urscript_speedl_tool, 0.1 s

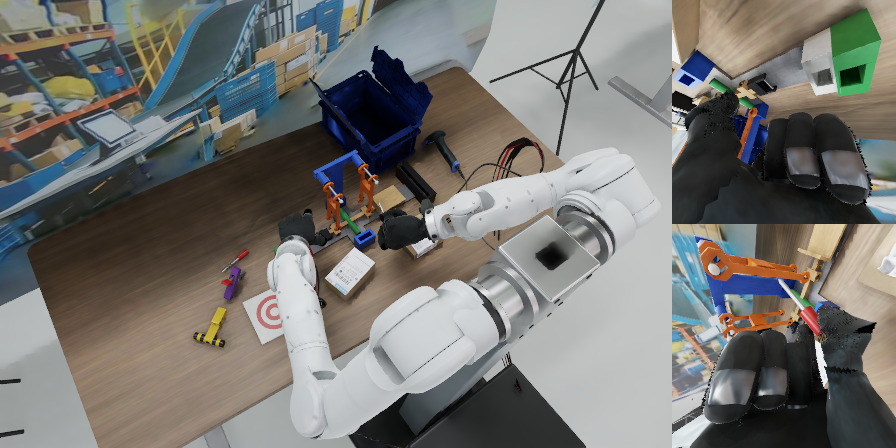R 141 1065 651, -11 86 50, 99 5 15, 12, tips -6 -128 187, -6 -157 187, -19 -128 102, 4 -122 105, 16 -120 95. L -66 1107 659, 49 81 33, -55 0 83, 60, tips -34 99 197, -34 176 201, -21 118 118, -1 114 120, 10 115 110. Camera 1187, 0 85 53, 100 0 0

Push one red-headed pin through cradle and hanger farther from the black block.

speedl(in_tool([-0.042, -0.069, -0.046, 0.01, 0.03, 0.07]), a=5) # right
rq_move(255) # right
set_thumb([0.000, 0.000, 0.000]) # right
set_index([0.000, 0.000, 0.000]) # right
set_middle([0.000, 0.000, 0.000]) # right
set_ring([0.000, 0.000, 0.000]) # right
set_little([0.000, 0.000, 0.000]) # right
speedl(in_tool([0.004, 0.005, 0.059, 0.00, 0.00, 0.00]), a=5) # left
rq_move(97) # left
set_thumb([0.000, 0.000, 0.000]) # left
set_index([0.000, 0.000, 0.000]) # left
set_middle([0.000, 0.000, 0.000]) # left
set_ring([0.000, 0.000, 0.000]) # left
set_little([0.000, 0.000, 0.000]) # left
